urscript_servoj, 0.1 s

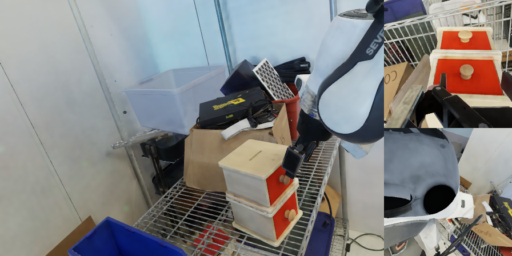R joints -17 7 -1 -144 7 176 -17, 545 -182 221, 41 -12 -91, 15 99 -6, 72. Camera 336 336 580, 65 -67 -36, -76 -61 -25
servoj([-0.3003, 0.1249, -0.0094, -2.5066, 0.1258, 3.0738, -0.2997])
rq_move(48)

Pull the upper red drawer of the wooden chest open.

servoj([-0.2978, 0.2497, -0.0093, -2.4329, 0.1227, 3.1211, -0.2971])
rq_move(98)
